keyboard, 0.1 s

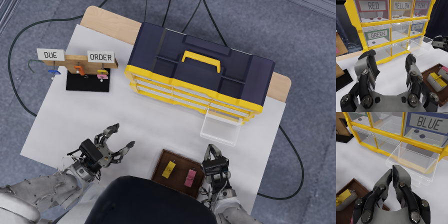R 132 1259 85, -22 24 95, 97 0 23, 0. L -131 1207 117, 74 -8 67, 67 0 -74, 59. Camera 1376, 0 99 15, 100 0 0

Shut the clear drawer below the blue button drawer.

R> d3 f14 s1
